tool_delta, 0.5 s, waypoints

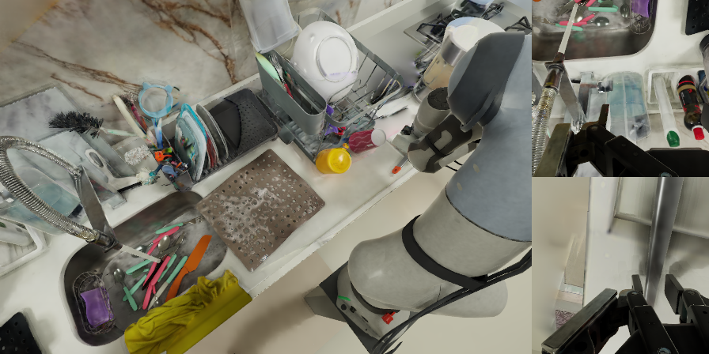R 559 787 516, 35 92 19, -72 13 68, 29. L -450 420 -57, -29 88 38, -83 -3 -56, 88. Camera 1014, 0 90 44, 100 0 0

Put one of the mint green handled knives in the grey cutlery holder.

R526501417502506500499
